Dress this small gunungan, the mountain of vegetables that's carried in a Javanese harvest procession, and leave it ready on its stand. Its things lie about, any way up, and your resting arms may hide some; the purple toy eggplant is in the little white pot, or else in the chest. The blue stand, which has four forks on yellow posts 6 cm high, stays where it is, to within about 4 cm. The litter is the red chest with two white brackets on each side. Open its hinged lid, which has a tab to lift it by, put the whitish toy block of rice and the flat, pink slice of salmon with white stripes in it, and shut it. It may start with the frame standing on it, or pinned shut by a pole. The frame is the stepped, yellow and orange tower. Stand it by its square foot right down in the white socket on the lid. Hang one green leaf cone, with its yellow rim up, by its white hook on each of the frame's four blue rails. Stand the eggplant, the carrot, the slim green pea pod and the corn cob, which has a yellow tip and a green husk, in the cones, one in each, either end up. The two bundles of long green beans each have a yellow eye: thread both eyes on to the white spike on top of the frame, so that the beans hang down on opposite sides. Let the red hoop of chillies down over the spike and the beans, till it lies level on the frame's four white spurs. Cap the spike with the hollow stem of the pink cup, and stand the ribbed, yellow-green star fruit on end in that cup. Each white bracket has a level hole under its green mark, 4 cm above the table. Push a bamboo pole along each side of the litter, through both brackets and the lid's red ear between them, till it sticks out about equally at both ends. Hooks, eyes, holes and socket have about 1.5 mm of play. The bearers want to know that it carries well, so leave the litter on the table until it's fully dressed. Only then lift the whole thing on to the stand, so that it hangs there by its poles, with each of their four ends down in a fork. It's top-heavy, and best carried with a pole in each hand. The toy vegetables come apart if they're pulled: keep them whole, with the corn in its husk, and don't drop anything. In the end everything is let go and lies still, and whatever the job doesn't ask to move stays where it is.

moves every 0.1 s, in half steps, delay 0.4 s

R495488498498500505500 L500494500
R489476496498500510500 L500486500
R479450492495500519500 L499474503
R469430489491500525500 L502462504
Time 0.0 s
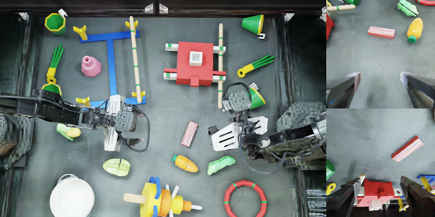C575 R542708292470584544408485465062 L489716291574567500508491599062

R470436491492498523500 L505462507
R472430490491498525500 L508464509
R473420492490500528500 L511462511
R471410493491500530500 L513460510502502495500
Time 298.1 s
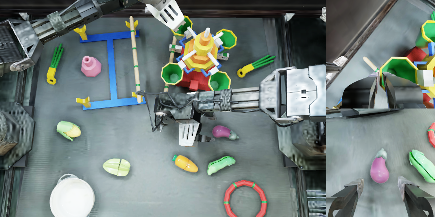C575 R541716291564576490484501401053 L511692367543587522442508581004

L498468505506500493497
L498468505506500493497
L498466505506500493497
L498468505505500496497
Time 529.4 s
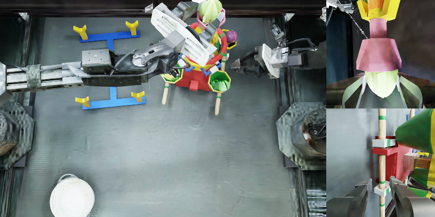C575 R556714338419558513443418511027 L529642344564525573575502434041

R503520486490500498500
R503520486490500498500
R503518486491500499500
R501516487489502500500
R501518487489502500500 L500496500
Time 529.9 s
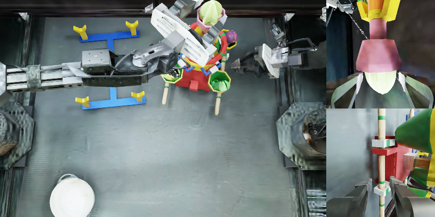C575 R556715338419558513443418511027 L529643344563524573575503434056

R501518487489502500500
R501518487489502500500 L497494499
R502518484489500500500 L494492496
R502518484489500500500 L485486485
R502518484491500499500 L476478473
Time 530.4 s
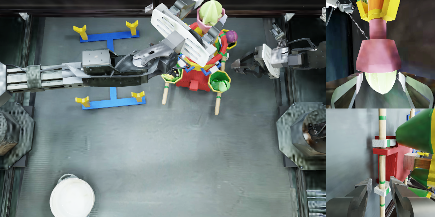C575 R556715338420558513443419511027 L529643344564524573575503434056

R503518486489502500500 L470470461
R503520486490500498500 L464468457
R503520486490502498500 L466472462
R503518486491500499500 L470478470
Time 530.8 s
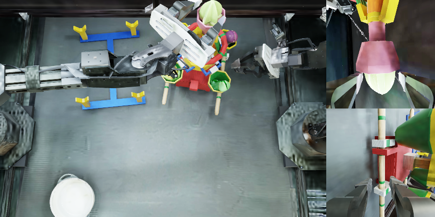C575 R556714338419558513443418511027 L528642343563525573575503434056

R502518484489500500500 L473484483493498494500
R500518485489500500500 L473490494488496492500
R503518486489502500500 L470494506477492486500
R503518486489502500500 L467498514471490482500
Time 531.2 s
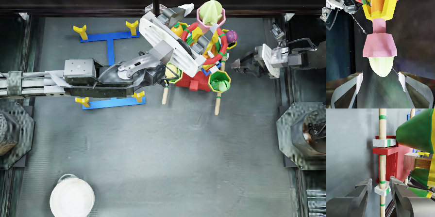C575 R556715338420558513443419511027 L522639336564524573575503434056

R503518486491500499500 L464502522467488479500
R503518486489502500500 L461502532465486478500
R503518486489502500500 L462508534463484479500
R503518486489502500500 L461510532462484477500
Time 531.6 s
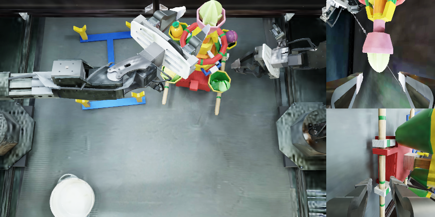C575 R556715338419558513443418511027 L518638335563528572577490437056

R503520486490500498500 L462514529463484479500
R502518484489500500500 L464516528463484479500
R503516486491500499500 L466522528461482480500
R501516487491500499500 L466524528461480480500
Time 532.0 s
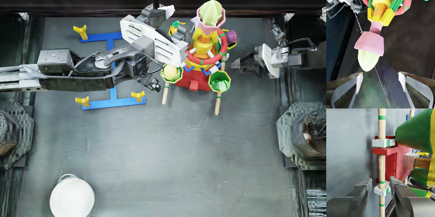C575 R556714338419558513443418511027 L513639338562535571579469446056

R501514487493500499500 L468530527462480482500
R502514488493500499500 L469534529462480482500
R502514488493500499500 L470540530462478483500
R502514488493500499500 L470544530461476484500
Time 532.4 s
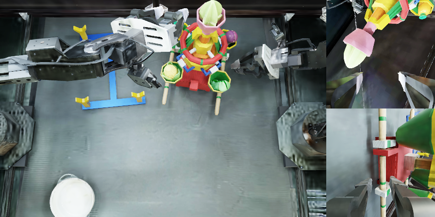C575 R556715338419558512443419512027 L507643342559544567578447466056

R502514488493500499500 L472548527461476486500
R502514488493500499500 L472550525461476486500
R502514488493500499500 L472556525461474486500
R502514488493500499500 L473558524462474488500
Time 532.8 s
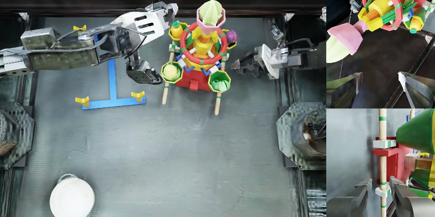C575 R556715338419558512443419512027 L502649346556553564575434490056

R502514488493500499500 L475562524462474488500
R502514488493500499500 L477568523461474491500
R502514488493500499500 L479576522461472491500
R502514488493500499500 L479580522460472493500
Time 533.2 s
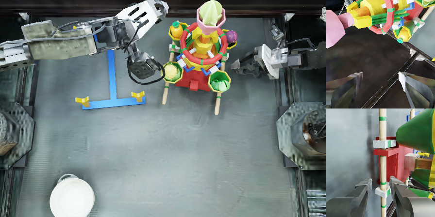C575 R556715338419558512443419512027 L497658349551563559569429516056

R502510488 L480580519460472493500
R501506491 L481578517462470492500
R501504493 L480578515462470492500
R500504496 L483578512462472492500
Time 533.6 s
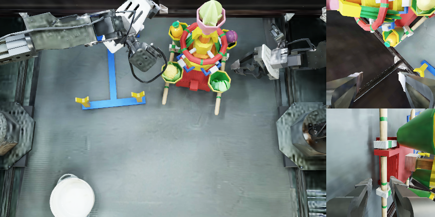C575 R556716338420558511443419513027 L493668352547572551559431542056

R500504496 L483578512462470492500
R500504496 L482574510462470492500
R501504493 L485570506464470492500
R501504493 L485570506464468492500
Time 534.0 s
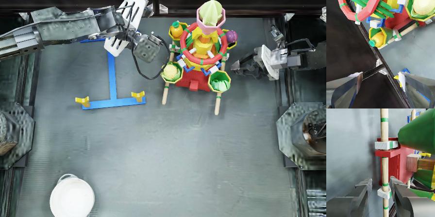C575 R556716337420558511443419514027 L490678354543579544549439563056

R500502496 L489568505463468490500
R500502496 L488566503463468490500
R500502496 L490562502463468490500
R500502496 L493560499464468492500
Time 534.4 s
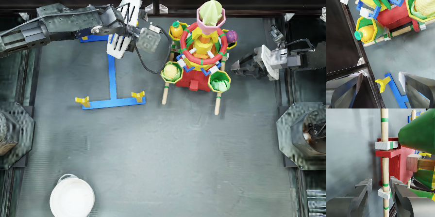C575 R556716337420559511443419514027 L487689355540585534533452581056

R500502496 L495556498466468491500
R500502496 L495552498466466491500
R500502496 L497550497465466489500
R500502496 L498544496467466488500
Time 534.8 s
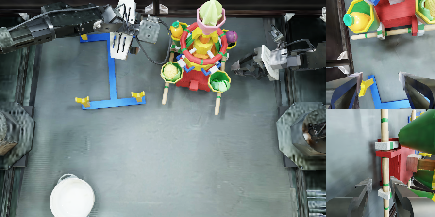C575 R556716337420559511443419514027 L486700354540589521512472595056

R500502496 L500542496467466488500
R500502496 L503538497467466488500
R500502496 L505536496465466489500
R500502496 L507532497467466488500
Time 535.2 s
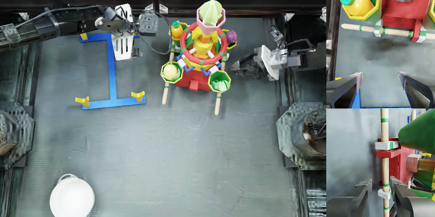C575 R556716337420559511443419514027 L485707353543589512492491599056

R500502496 L509530496467466490500
R500502496 L511528495467466490500
R500502496 L513524494467466488500
R500502496 L514520496467466488500
